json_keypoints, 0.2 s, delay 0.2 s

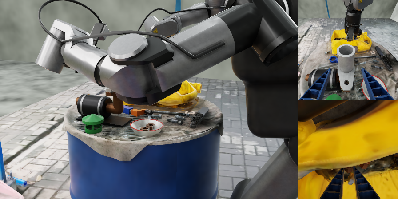R 444 -316 36, -5 -25 -97, 98 -19 0, 19. L 469 62 198, 7 -93 -37, -100 -8 0, 67. Camera -121 973 430, 42 -86 -29, -90 -44 0
{"right": {"points": [449.8, -286.7, 152.4, 424.8, -312.8, 36.4, 462.9, -320.1, 36.3]}, "left": {"points": [460.6, 173.4, 242.0, 426.0, 58.9, 197.7, 512.4, 65.7, 197.4]}}

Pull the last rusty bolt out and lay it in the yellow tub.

{"right": {"points": [449.2, -287.3, 149.8, 433.2, -315.6, 33.8, 452.8, -319.5, 33.8]}, "left": {"points": [460.3, 173.2, 242.1, 425.2, 58.6, 197.7, 512.9, 65.7, 197.4]}}
